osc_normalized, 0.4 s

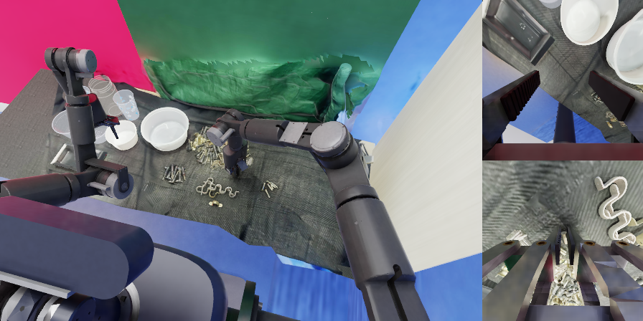R 512 -29 19, 0 1 -100, -80 60 0, 9. L 456 426 163, -6 1 -100, 67 -74 -5, 73. Camera 27 -162 965, 50 11 -86, 23 -97 0

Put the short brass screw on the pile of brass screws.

[-0.040, -0.094, 0.154, -0.029, 0.014, 0.003, 1.00, 0.000, 0.000, 0.000, 0.000, 0.000, 0.000, -0.96]
